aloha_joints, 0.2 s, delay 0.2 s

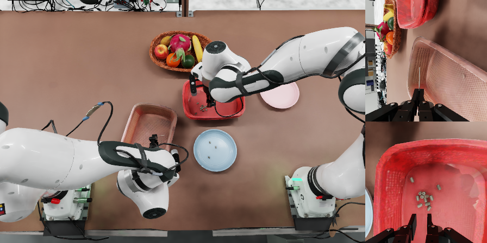R joints 16 28 31 -117 -13 134 -40, 369 -105 67, -14 -2 -99, 99 9 -14, 21. L joints -78 6 -15 -146 67 115 -61, 179 140 137, 82 8 -57, -57 -6 -82, 4. Camera -89 23 1049, 35 0 -94, -1 -100 0
[-1.358, 0.104, -0.255, -2.556, 1.166, 2.003, -1.068, 0.05, 0.284, 0.485, 0.548, -2.050, -0.222, 2.342, -0.690, 0.24]

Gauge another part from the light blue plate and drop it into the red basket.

[-1.358, 0.104, -0.256, -2.556, 1.166, 2.003, -1.068, 0.00, 0.279, 0.469, 0.552, -2.062, -0.212, 2.340, -0.688, 0.24]
